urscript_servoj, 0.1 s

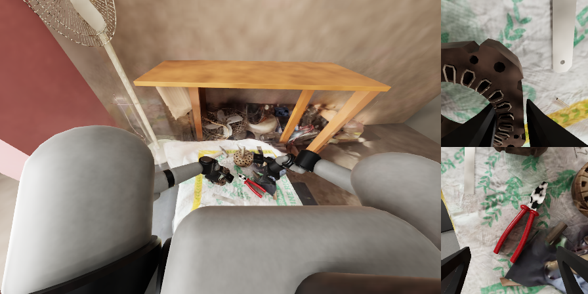R joints -1 68 -25 -138 1 45 -49, 399 -153 165, 11 40 -91, 97 -26 0, 89. L joints -23 33 -59 -95 -48 22 -71, 430 89 50, -4 1 -100, -89 45 4, 30. Torso joints 333. Base. Camera 63 60 717, 69 -1 -72, 0 -100 1
servoj([-0.0114, 1.1827, -0.4314, -2.4069, 0.0252, 0.7898, -0.8484]) # right
rq_move(3) # right
servoj([-0.4066, 0.5820, -1.0270, -1.6619, -0.8442, 0.3904, -1.2393]) # left
rq_move(170) # left
set_torso([0.333])
set_base([0.000, 0.000, 0.0000])

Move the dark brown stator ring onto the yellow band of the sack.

servoj([-0.4045, 0.6679, -1.0038, -1.6831, -0.8274, 0.3669, -1.2157]) # left
rq_move(255) # left
set_base([0.000, 0.000, -0.0001])
